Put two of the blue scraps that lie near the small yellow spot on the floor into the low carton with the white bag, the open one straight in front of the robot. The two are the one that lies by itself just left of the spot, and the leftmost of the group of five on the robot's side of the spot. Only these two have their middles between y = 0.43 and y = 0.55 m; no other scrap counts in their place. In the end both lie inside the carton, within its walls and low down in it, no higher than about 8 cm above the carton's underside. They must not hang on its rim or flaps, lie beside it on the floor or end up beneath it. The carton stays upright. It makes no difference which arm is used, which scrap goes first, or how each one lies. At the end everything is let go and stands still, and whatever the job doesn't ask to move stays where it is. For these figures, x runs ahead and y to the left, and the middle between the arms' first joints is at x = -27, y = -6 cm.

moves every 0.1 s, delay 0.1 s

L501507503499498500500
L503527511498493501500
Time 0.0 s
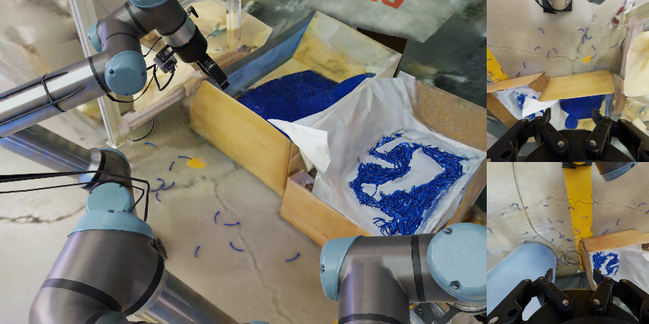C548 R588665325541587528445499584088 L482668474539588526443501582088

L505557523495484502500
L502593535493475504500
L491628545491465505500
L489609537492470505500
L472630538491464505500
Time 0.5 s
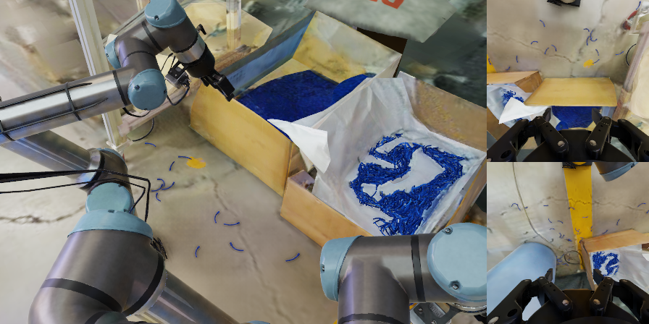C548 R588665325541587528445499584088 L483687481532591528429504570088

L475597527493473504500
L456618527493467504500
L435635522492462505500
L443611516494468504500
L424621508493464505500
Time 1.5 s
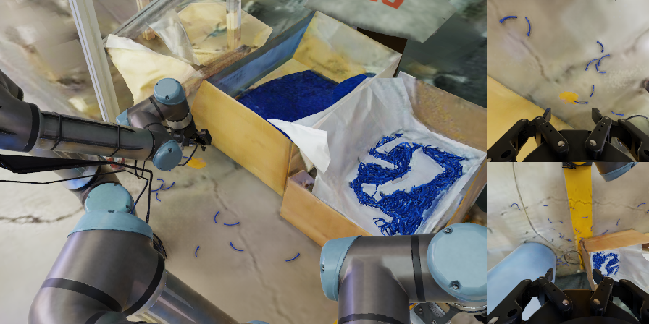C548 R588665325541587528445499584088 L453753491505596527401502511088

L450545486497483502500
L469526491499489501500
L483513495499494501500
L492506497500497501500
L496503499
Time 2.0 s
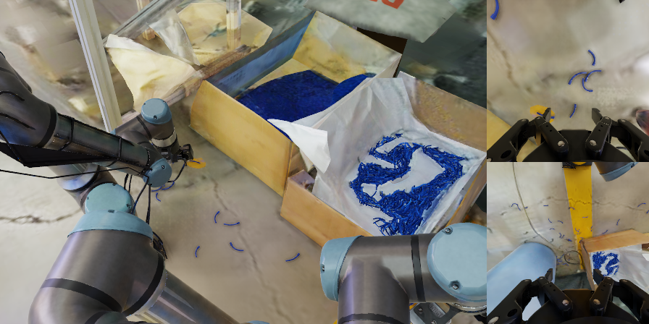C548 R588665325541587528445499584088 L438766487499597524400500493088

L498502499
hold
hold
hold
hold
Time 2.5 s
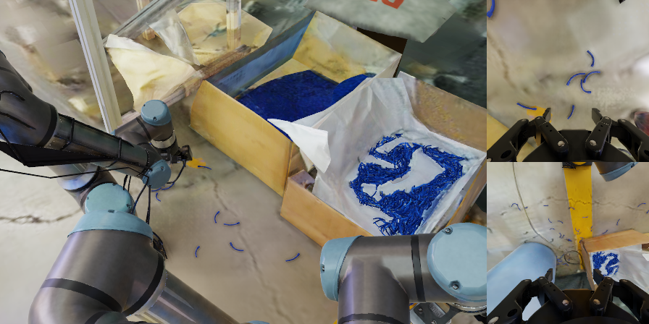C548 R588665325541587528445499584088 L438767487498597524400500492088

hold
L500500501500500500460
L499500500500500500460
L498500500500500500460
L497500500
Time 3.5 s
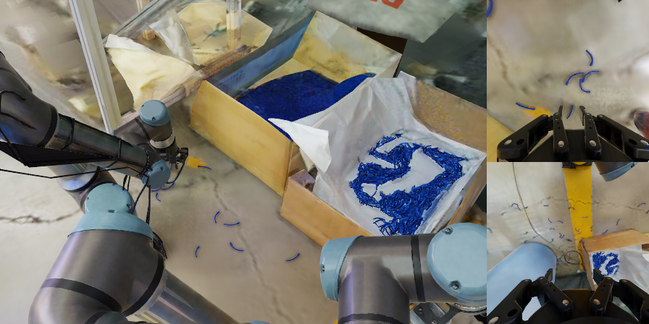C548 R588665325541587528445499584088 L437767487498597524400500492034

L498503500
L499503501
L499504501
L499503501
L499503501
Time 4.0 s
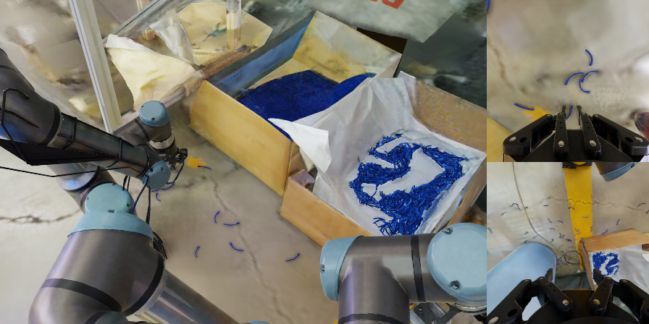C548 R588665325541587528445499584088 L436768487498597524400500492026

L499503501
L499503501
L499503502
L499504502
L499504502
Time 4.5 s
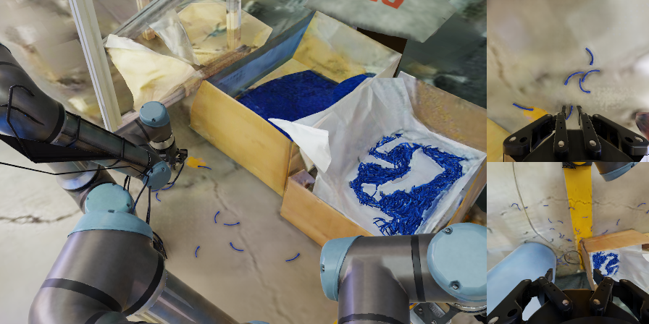C548 R588665325541587528445499584088 L436769488498597525400500492026

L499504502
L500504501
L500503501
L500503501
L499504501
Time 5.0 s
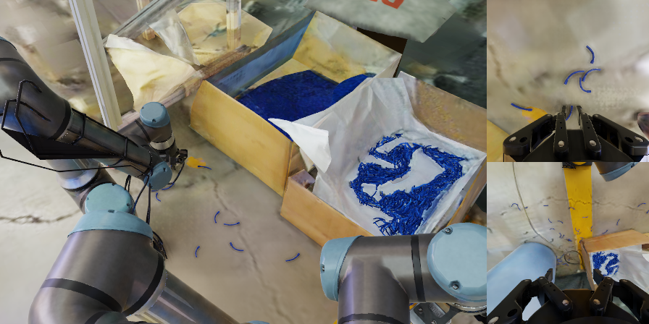C548 R588665325541587528445499584088 L436770488498597525400500492026

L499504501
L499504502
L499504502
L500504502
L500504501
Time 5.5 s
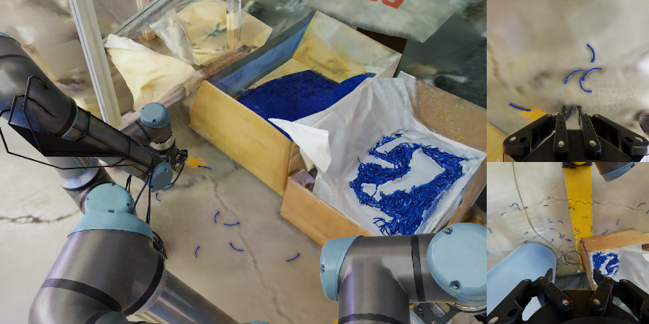C548 R588665325541587528445499584088 L436771489498597525400500492026

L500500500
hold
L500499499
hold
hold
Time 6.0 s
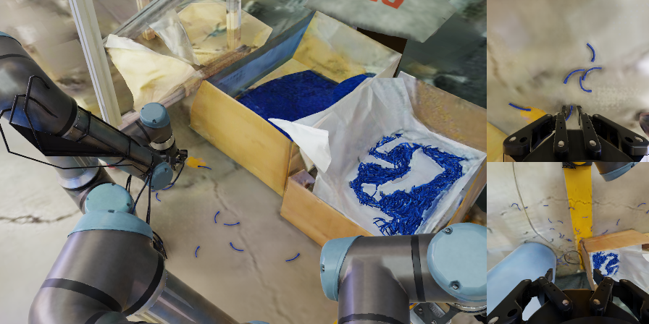C548 R588665325541587528445499584088 L436771489498597525400500492026

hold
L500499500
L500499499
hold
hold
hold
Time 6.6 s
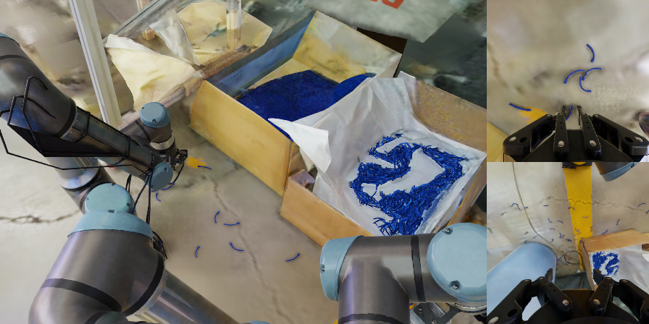C548 R588665325541587528445499584088 L436770489498597524400500492026

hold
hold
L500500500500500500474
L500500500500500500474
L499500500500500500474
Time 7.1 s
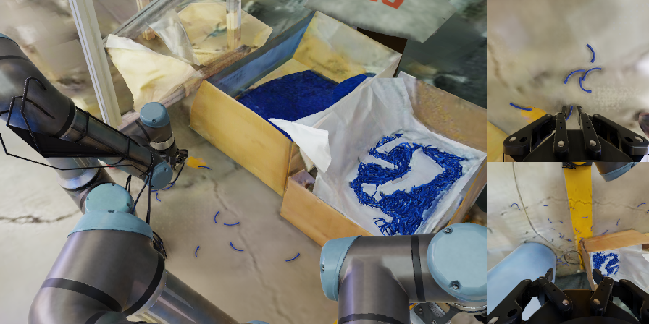C548 R588665325541587528445499584088 L436770489498597524400500492026

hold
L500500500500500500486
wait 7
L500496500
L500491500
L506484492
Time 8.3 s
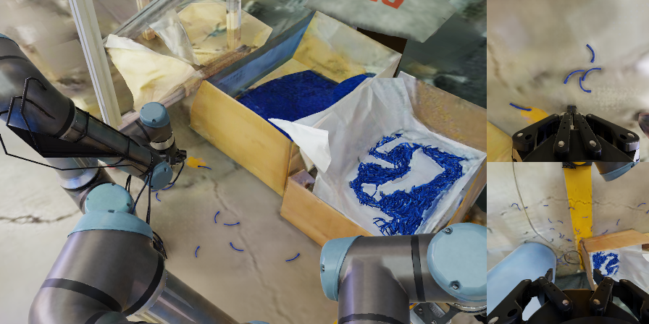C548 R588665325541587528445499584088 L436770489498597524400500492005

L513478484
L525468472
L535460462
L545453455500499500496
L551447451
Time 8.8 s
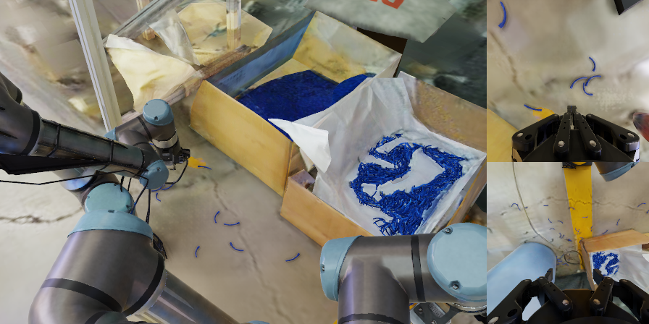C548 R588665325541587528445499584088 L441763483498597524400500492005

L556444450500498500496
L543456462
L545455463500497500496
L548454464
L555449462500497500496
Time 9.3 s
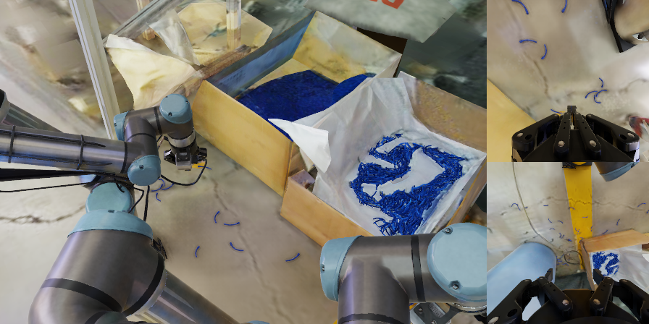C548 R588665325541587528445499584088 L456748470497597524400500490005

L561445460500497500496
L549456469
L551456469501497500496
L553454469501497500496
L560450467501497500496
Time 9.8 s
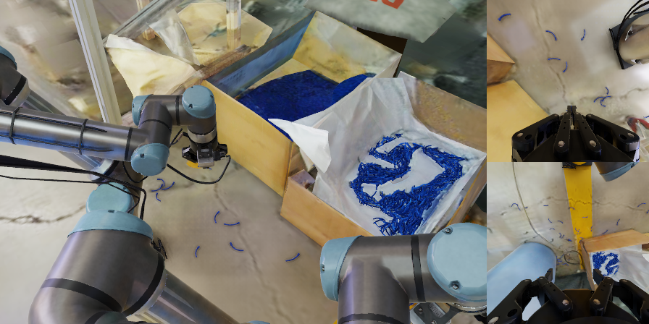C548 R588665325541587528445499584088 L472734459497597524401500487005

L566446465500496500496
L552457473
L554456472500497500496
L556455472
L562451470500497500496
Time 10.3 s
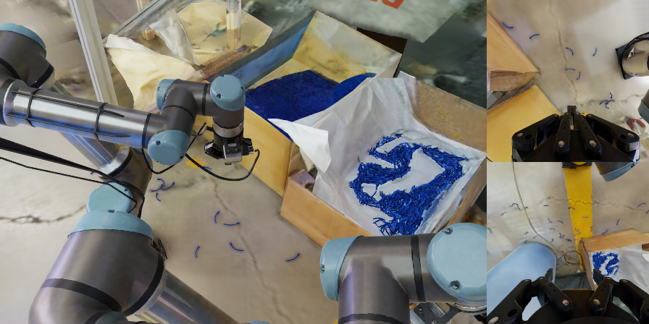C548 R588665325541587528445499584088 L489720451496597524401500484005

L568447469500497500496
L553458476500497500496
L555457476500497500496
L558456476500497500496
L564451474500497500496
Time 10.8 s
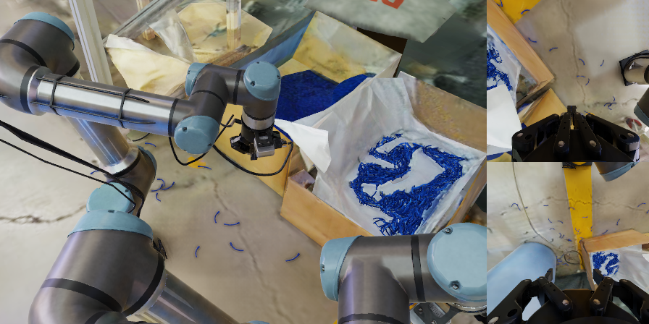C548 R588665325541587528445499584088 L507706443495597524402500481005

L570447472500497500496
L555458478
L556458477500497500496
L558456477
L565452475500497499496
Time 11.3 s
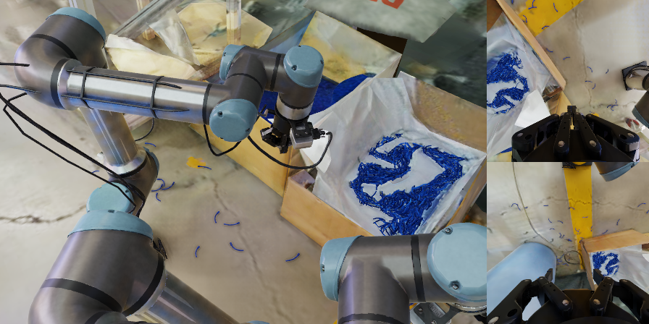C548 R588665325541587528445499584088 L526691435494597524402499478005

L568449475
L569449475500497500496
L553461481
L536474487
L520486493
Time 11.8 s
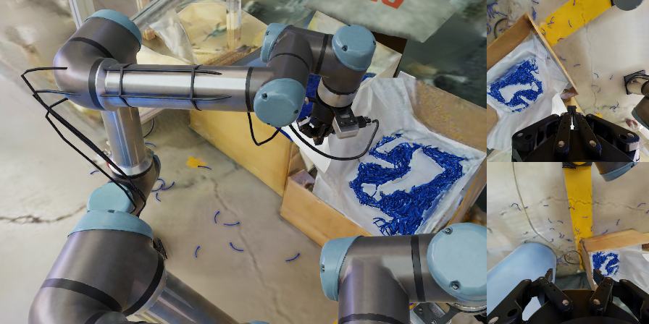C548 R588665325541587528445499584088 L544678429494597523403500476005

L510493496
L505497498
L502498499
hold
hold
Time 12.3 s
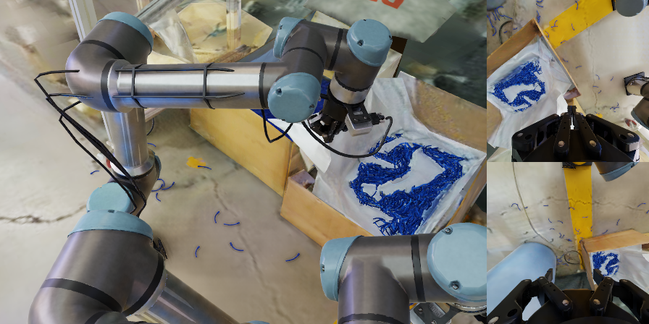C548 R588665325541587528445499584088 L548675427493597523403499475005

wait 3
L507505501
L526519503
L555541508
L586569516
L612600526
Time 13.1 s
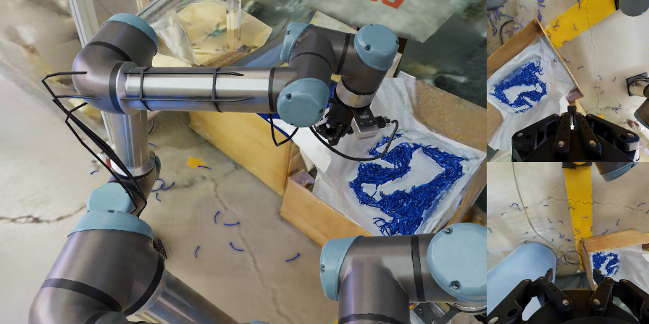C548 R588665325541587528445499584088 L553680428493597523403499475005

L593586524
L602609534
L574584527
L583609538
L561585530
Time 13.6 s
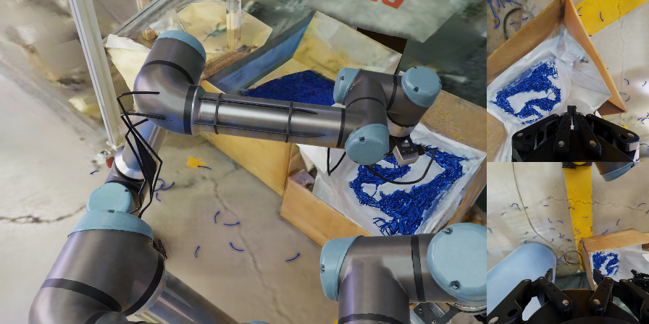C548 R588665325541587528445499584088 L582707435493597523403499475005

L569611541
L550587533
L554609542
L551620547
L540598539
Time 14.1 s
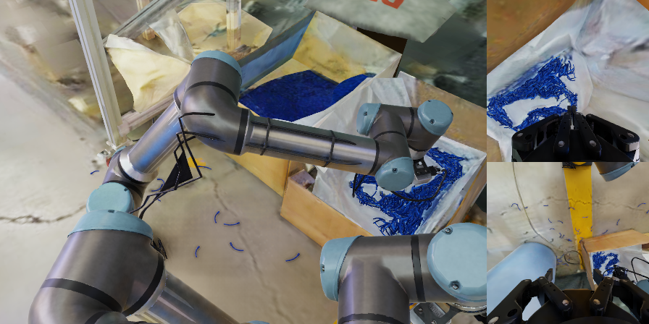C548 R588665325541587528445499584088 L601736445493597523403499475005

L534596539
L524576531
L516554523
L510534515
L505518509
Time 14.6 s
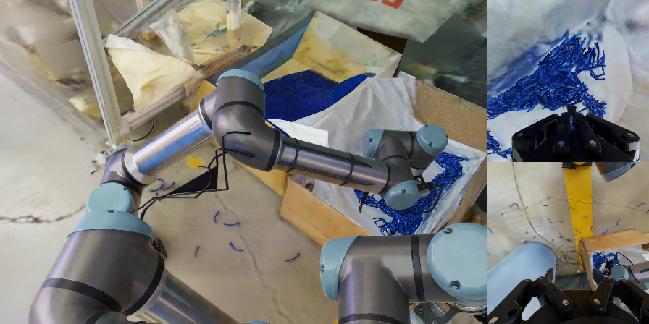C548 R588665325541587528445499584088 L610763456493597523403499475005

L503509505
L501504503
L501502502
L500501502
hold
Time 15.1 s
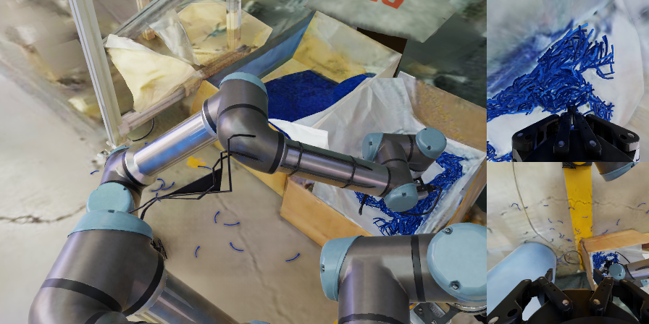C548 R588665325541587528445499584088 L611766457493597523403499475005

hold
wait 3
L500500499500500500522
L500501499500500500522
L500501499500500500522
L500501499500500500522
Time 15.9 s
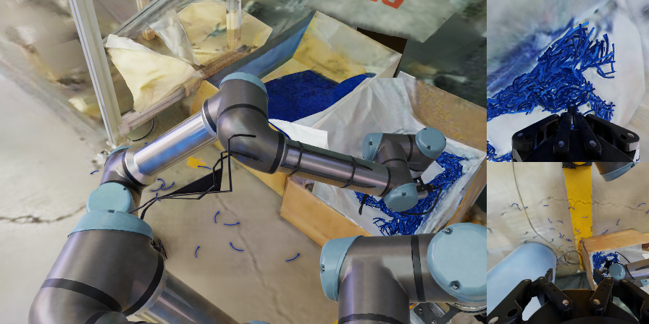C548 R588665325541587528445499584088 L611766457493597523403499475009

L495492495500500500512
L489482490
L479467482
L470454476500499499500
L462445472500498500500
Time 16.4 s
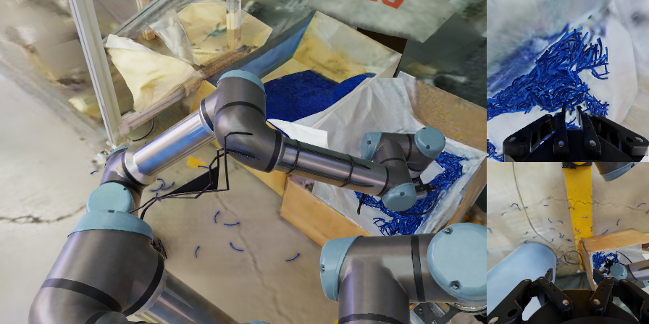C548 R588665325541587528445499584088 L608762455493597523403499475026

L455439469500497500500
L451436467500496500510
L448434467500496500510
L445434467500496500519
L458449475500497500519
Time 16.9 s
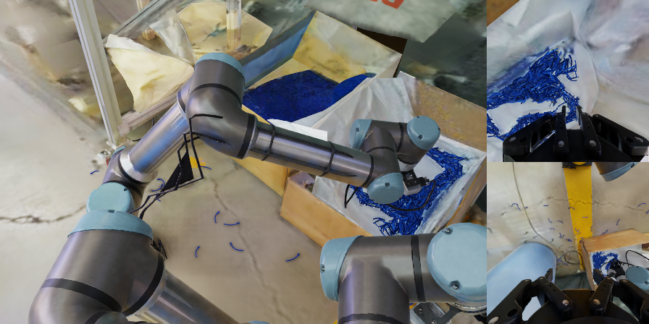C548 R588665325541587528445499584088 L596745446493597523404500472030

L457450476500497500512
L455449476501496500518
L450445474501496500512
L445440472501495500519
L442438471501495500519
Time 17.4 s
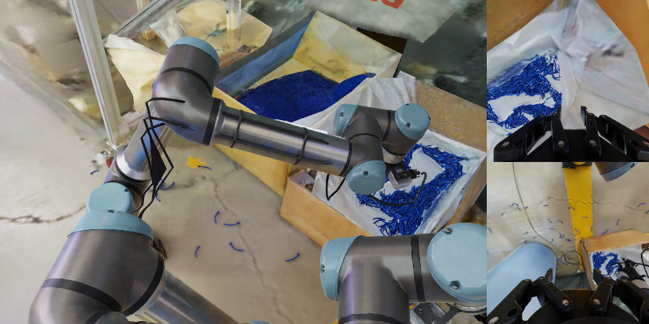C548 R588665325541587528445499584088 L582729438492597524405500468049

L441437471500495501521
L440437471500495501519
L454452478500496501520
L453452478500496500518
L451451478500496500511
